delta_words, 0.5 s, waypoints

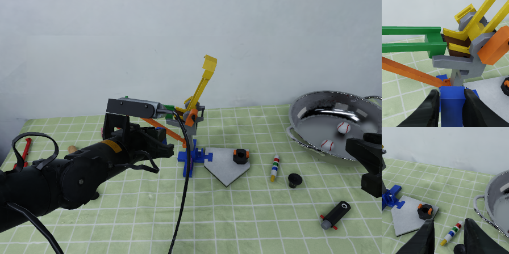R 230 270 222, -27 42 87, 95 0 30, 20. L -93 350 340, 38 48 79, 92 -10 -38, 17. Camera 547, -5 70 71, 100 7 0

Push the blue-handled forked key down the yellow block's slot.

R right 0 tipaway 0 open 1 L left 10 up 49 away 12 tipaway 2 ccw 12 tipright 22 close 17
